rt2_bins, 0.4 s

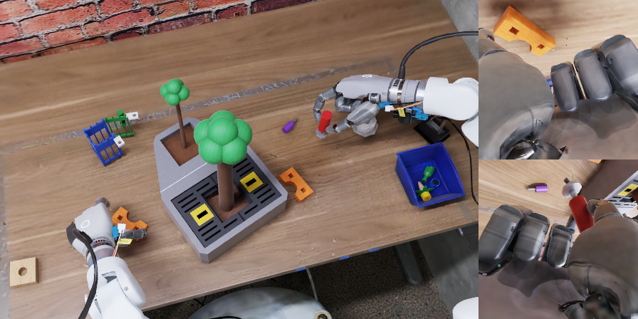R 540 -264 141, -19 59 -79, -98 -18 11, 18, tips -54 -152 228, -54 -181 230, -26 -148 133, -5 -150 127, 11 -158 120. L 483 217 41, 11 -14 -98, 79 62 0, 92, tips -87 117 216, -89 225 214, -34 149 119, -15 153 120, 4 157 115. Camera 37 86 1112, 44 -13 -89, -29 -96 0

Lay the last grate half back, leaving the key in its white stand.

0 153 46 111 128 129 65 255 128 128 128 128 128 128 128 128 128 128 128 128 128 128 128 128 128 128 128 128 128 0 128 128 128 128 128 128 128 128 128 128 128 128 128 128 128
